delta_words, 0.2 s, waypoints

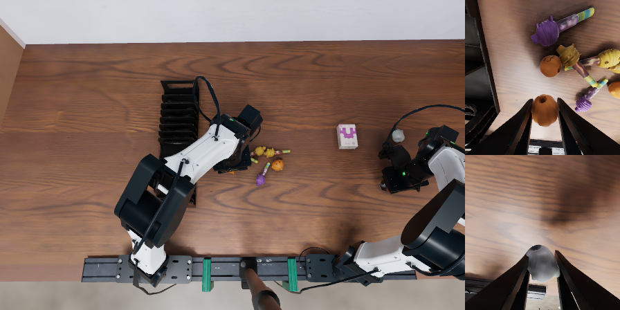R 443 840 207, -1 100 -2, 99 1 17, 30. L -12 834 262, 0 100 -1, 99 0 15, 34. Camera 899, -1 94 34, 100 1 0

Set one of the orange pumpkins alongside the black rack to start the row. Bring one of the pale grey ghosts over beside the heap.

R left 2 up 3 away 2 tipaway 1 close 4 L right 1 near 1 cw 1 close 5
